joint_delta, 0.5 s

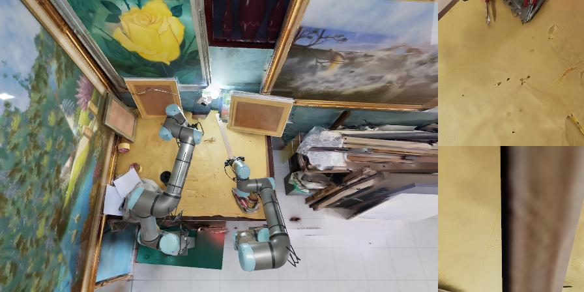R joints 92 -100 123 -147 -83 -9, 514 -118 260, 55 14 -83, -24 97 0, 31. L joints 70 -66 52 -69 -109 -71, 601 132 383, -22 -26 -94, -79 61 1, 71. Camera -1 -1 1759, 38 -2 -93, -5 -100 0

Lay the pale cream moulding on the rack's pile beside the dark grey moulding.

R453486468565282826469 L513499471532502514500
